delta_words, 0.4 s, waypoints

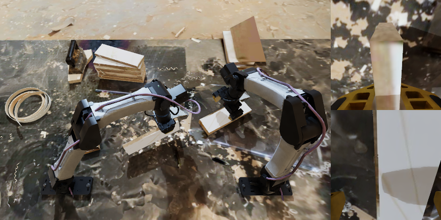R 260 780 482, -7 99 8, 51 10 -86, 94. L -7 761 376, 9 100 -3, 44 -7 -89, 16. Camera 859, -1 85 52, 100 1 0

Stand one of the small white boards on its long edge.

R right 19 down 13 near 5 tipnear 5 cw 2 tipright 4 open 1 L left 20 down 19 away 4 tipaway 2 cw 3 tipleft 6 close 16
